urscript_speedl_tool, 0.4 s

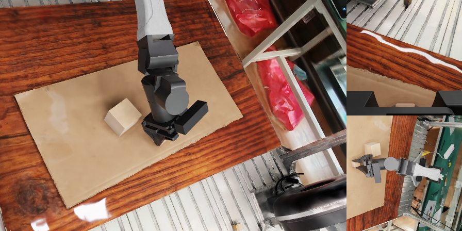R 277 730 295, 54 69 -48, -66 0 -75, 25. Camera 753, 36 83 42, 92 -39 0

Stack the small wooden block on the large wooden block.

speedl(in_tool([0.000, 0.000, 0.002, 0.00, 0.00, 0.00]), a=5)
rq_move(255)
